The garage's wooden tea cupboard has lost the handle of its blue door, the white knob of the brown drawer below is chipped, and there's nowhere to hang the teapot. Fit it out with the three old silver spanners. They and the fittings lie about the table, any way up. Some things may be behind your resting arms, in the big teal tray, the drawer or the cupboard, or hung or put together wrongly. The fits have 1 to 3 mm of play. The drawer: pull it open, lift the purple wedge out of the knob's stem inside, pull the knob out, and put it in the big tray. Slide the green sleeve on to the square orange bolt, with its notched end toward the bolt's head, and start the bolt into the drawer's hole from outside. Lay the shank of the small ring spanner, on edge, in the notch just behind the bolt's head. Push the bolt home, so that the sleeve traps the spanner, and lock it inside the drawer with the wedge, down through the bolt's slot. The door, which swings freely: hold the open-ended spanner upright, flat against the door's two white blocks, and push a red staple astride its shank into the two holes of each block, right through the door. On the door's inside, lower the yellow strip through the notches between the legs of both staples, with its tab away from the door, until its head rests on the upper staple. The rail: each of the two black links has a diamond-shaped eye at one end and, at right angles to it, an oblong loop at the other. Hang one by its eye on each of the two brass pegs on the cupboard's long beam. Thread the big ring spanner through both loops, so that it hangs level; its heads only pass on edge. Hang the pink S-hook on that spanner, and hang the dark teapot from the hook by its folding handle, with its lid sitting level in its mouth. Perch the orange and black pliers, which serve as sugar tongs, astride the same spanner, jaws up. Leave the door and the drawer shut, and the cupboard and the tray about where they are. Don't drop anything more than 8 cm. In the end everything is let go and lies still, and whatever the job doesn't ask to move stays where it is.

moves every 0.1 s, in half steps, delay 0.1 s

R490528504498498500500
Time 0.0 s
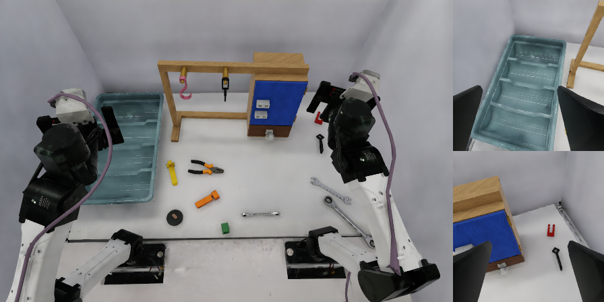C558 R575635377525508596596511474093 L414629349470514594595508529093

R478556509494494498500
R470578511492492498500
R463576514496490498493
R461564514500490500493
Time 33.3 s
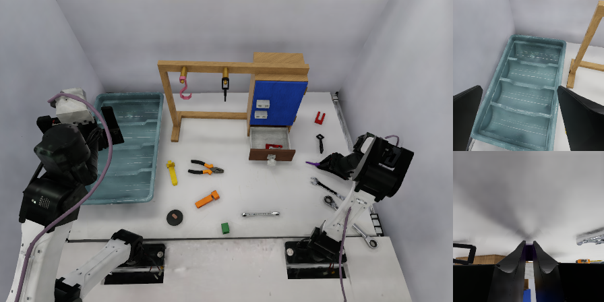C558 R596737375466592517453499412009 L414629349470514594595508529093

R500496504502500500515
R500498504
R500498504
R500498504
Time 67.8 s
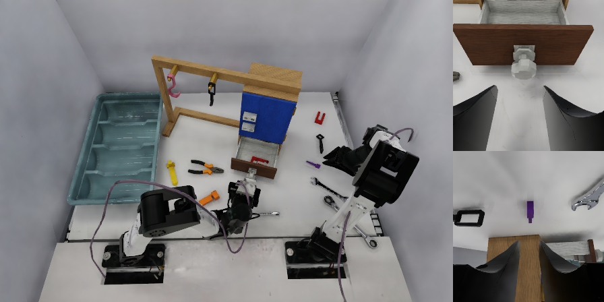C558 R598724375466592518453500412024 L519721351528512595596498472056

L511508516
L509508518
L509508516
L506508508
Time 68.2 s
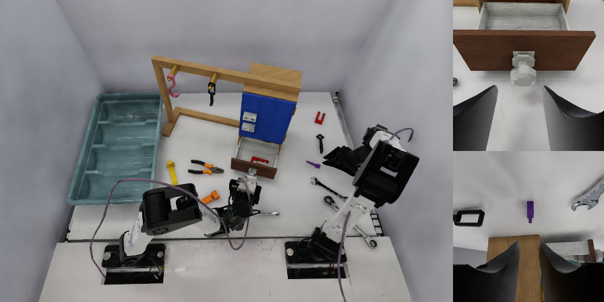C558 R598724375466592518453500412024 L520721354528511595596498472056

L506508504
L504508500
L504508500
L504508500
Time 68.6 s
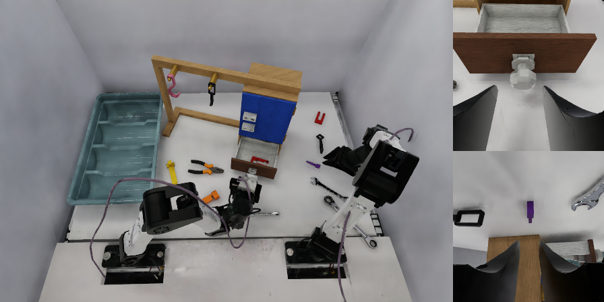C558 R598724375466592518453500412024 L520721354529511595596498471056

L504508500
L504508500
L502508500
L500506498
L500502498
hold
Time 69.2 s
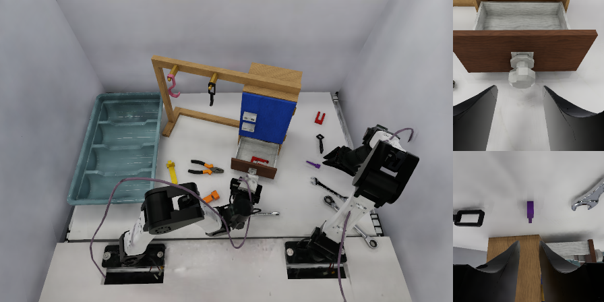C558 R598724375466592518453500412024 L521722355529512595596499471056

L502500508
L505502516
L507502522
L507504520
L507502518
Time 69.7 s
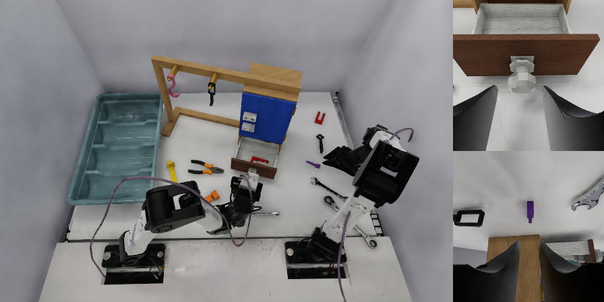C558 R598724375466592518453500412024 L521722357528512595596499471056

L507502514
L507502516
L505502516
L504502510
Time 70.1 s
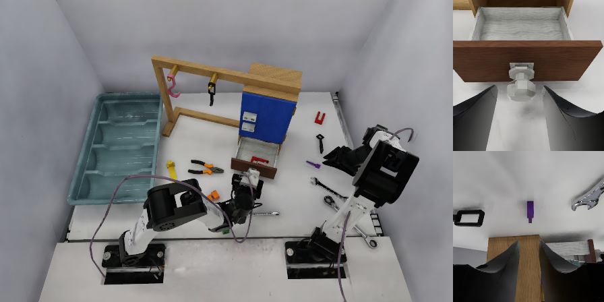C558 R598724375466592518453500412024 L522722359529512595596499471056

L502502504
hold
hold
hold
L500502500500500500460
